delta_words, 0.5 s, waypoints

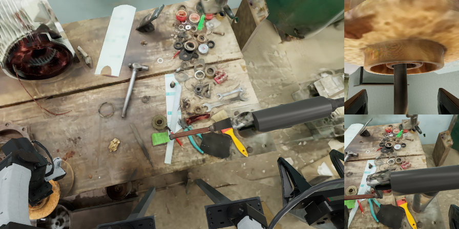R 246 341 -7, -13 55 82, 99 3 14, 98. L -478 675 -124, -48 67 -56, 75 -1 -66, 69. Camera 757, 0 97 23, 100 0 0

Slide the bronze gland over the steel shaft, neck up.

R open 1 L right 160 up 10 away 108 tipaway 25 cw 6 tipright 22 open 8
